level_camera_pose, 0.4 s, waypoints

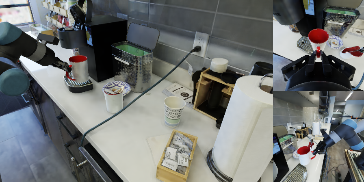R -315 362 756, 34 71 61, 88 0 -48, 14. Camera 545, 1 53 84, 100 -1 0
R421590439534571561588500452014

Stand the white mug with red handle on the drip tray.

R409597460534571562588500452000
